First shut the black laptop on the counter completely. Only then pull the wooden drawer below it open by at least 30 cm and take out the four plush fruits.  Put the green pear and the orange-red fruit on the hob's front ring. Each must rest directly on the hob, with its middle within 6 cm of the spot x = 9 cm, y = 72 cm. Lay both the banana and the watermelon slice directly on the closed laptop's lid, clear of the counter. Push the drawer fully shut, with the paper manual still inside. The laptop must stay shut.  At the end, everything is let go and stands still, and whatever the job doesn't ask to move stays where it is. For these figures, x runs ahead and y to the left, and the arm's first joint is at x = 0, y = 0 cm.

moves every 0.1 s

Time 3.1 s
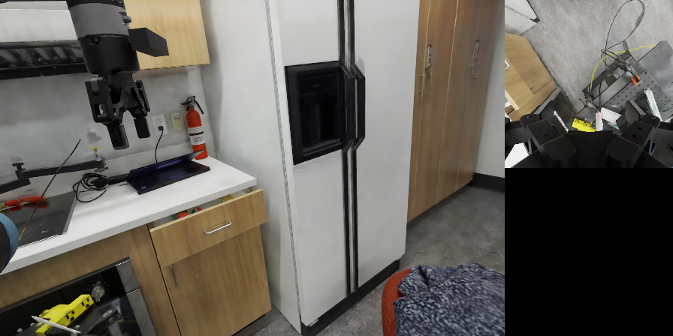C518 R448518355498600499504499400085

R496503517501503501500
R491505535501505502500
R485509557502508504500
R483511565502509504500
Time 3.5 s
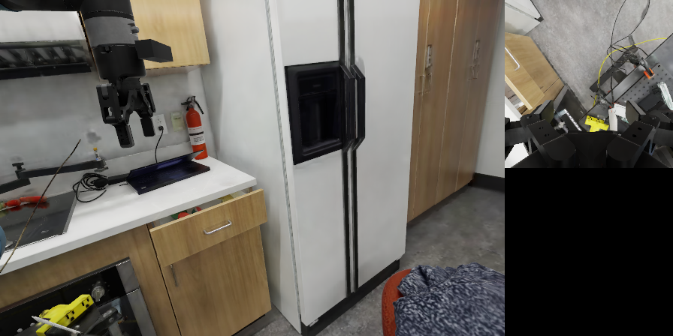C518 R444520369495600501497501400085

R482512571502511505500
R482512571502511505500
R481512572502511505500
R480513571502510505500
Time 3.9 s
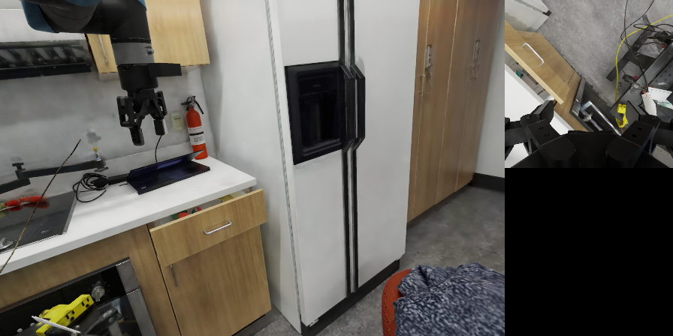C518 R437524395490599505483503402085

R479514571502511505500
R479515570502511505500
R479516570502511505500
R479515570502510505500
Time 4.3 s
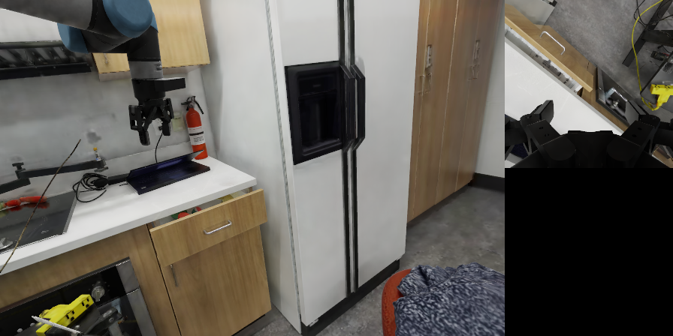C518 R430529421485598510469505405085

R478516569502510505500
R477517569502511505500
R477518569501511505500
R477518569501511505500
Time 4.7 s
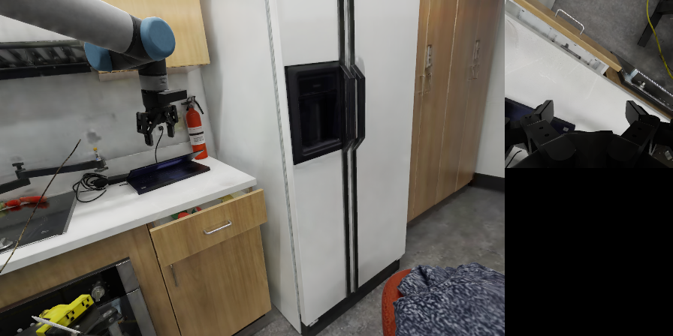C518 R422534446481597515456505410085

R476519568502510505500
R475520567502510505500
R475520567502510505500
R475520568501511505500
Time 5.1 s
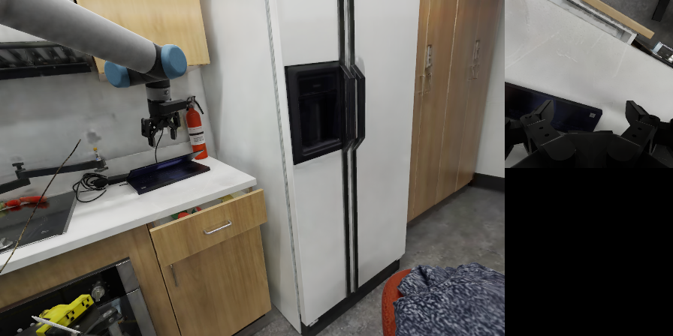C518 R413540471477595520444504417085

R474522567502511505500
R474523567502511505500
R473524566502510505500
R473523566501510505500
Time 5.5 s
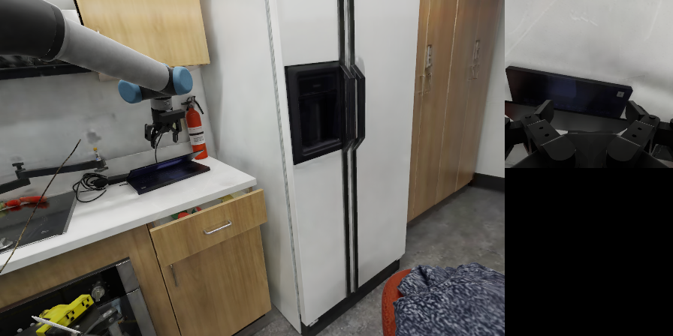C518 R404547496475593526433503426085

R473524565501510505500
R473524565501511505500
R476522557501510504500
R478519550501508503500
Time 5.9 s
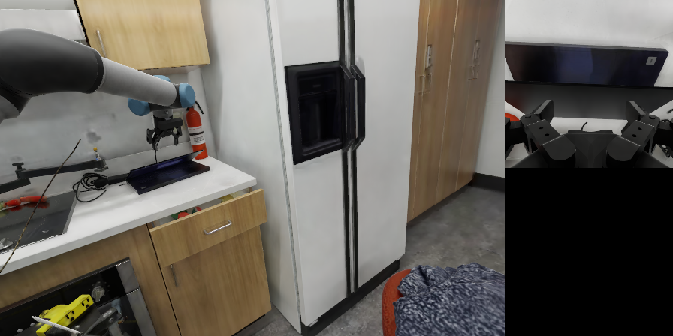C518 R395554518474591532424500435085

R487513527501504502500
R493508511
R498504499
R499503499
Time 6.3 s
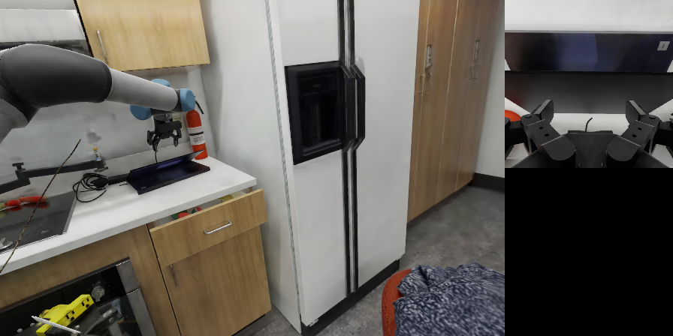C518 R392556523473590533422500437085

R499503499
R500503499
hold
hold
R498512503
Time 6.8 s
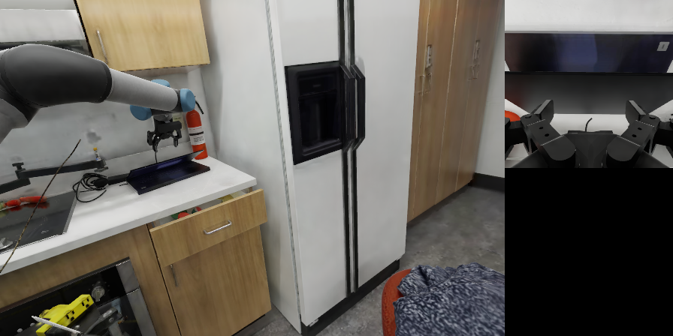C518 R392557523473590533422500437085

R496522507
R494530510
R494529510
R497530506
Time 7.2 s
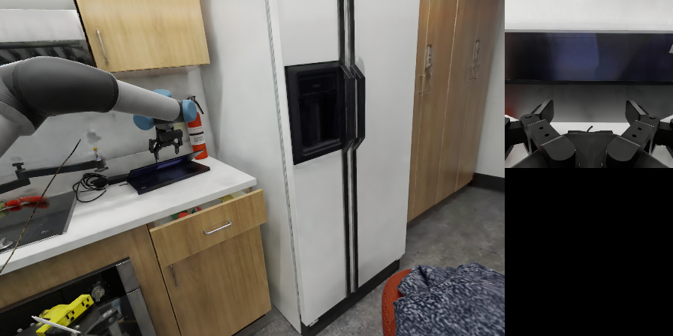C518 R390567526473591533422500437085

R500531502
R504533497
R507535493
R507535492
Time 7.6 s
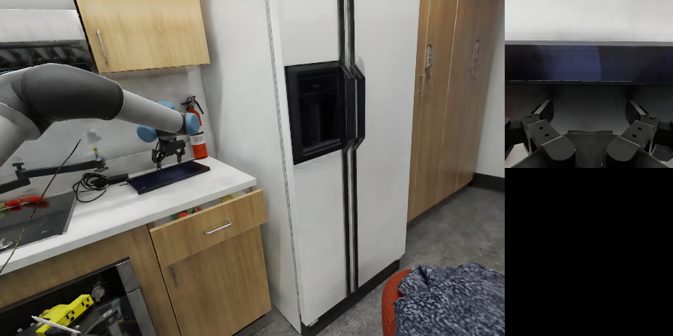C518 R391578525473590533422500437085

R506535493
R504526496
R504518497
R503510499
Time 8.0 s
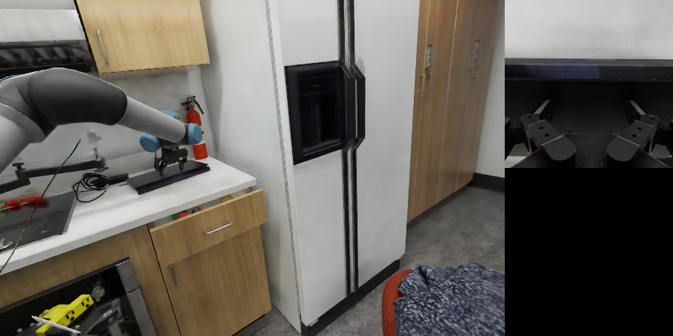C518 R392586524473590533423500437085

R503509499
R503508499
R503508499
R503506499
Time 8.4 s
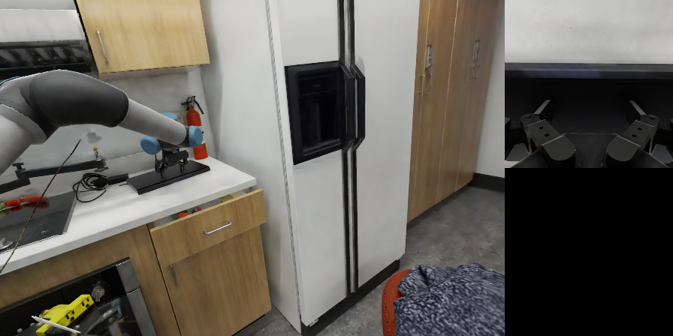C518 R392588524473590533423500437085

R502504499
R502503499
R502503499
R502503499
R502503499
R502503499
R502503499
R502503499
R502503499
R502503499
R502503499
R502503499
R509490488499501500500
R517477478499502500500
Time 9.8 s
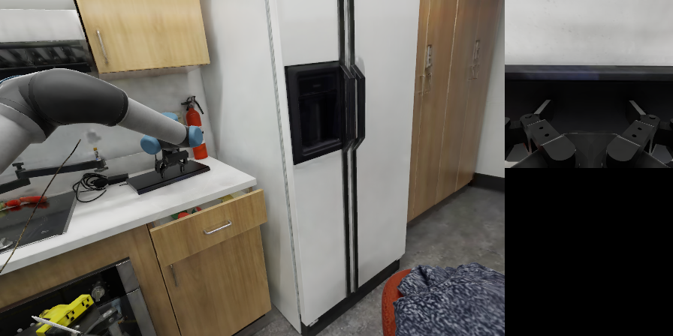C518 R393587522473591533422499437085

R531473460500503500500
R540478451500504500500
R547490443500504500500
R549495444500504499500
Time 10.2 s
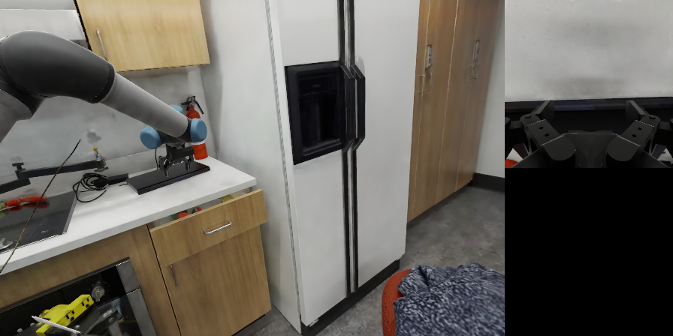C518 R407582504474591533419499441085

R550500444501503499500
R550499443501504500500
R549500443501504500500
R549500443501504500500
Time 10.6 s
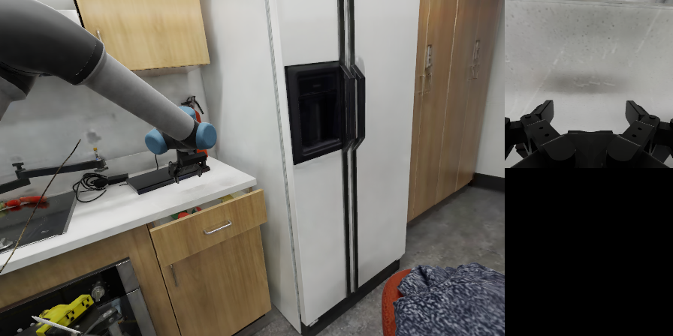C518 R425583483476591534417499445085

R548505444501503499500
R548508445501503500500
R537520456
R528527467
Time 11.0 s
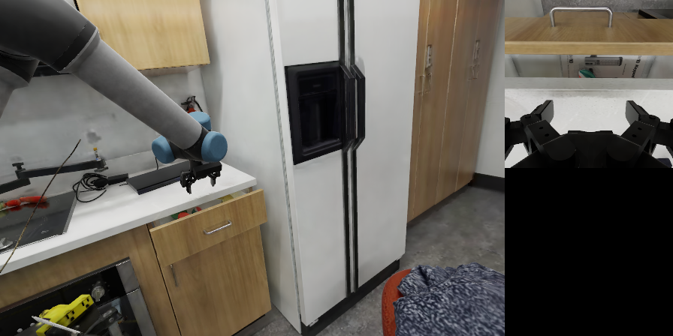C518 R440589465477591535415499447085

R513520484
R506507493
hold
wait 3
R500508502
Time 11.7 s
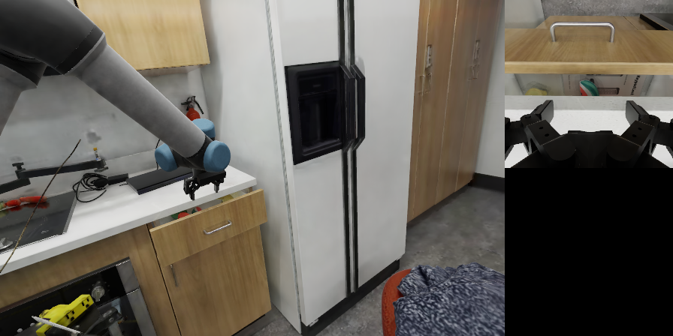C518 R442593462477591536415499447085

R499518504
R498523504
R498521504
R498518503
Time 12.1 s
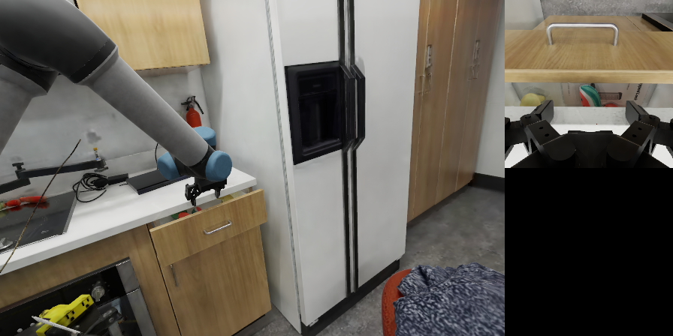C518 R442600463477590536415499447085

R499518502
R499516501
R500517500
R500512501
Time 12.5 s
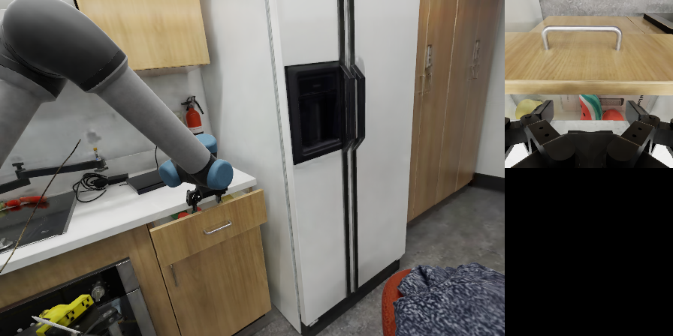C518 R442605464477590536415499447085

R500509500
R503505496
R505505491
R510505483
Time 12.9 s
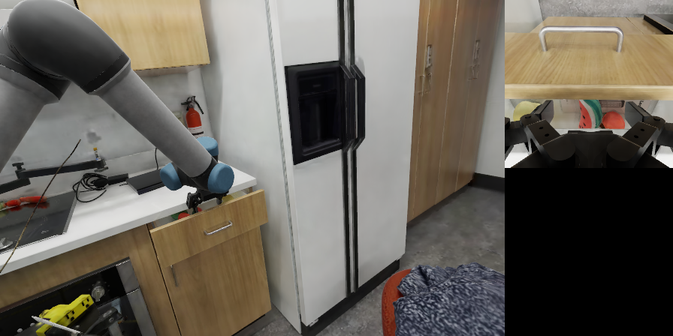C518 R443607462477590536415499447085

R513503478
R520501468
R524501461
R528501455
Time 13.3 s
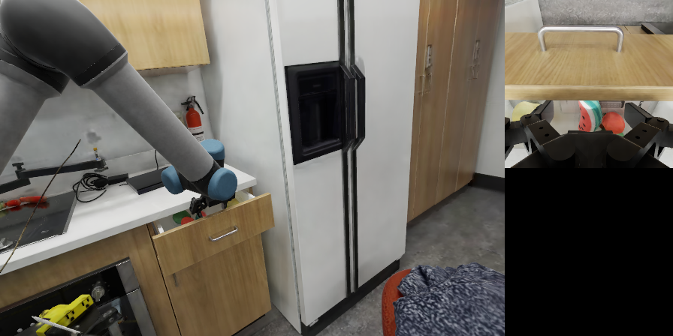C518 R449607451477590536415499447085

R527501455
R528500455
R528500455
R528500455
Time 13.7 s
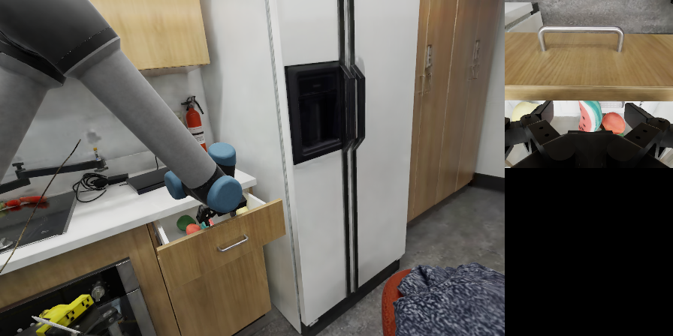C518 R459607435477590536415499447085

R527500454
R527500455
R527501454
R527501455
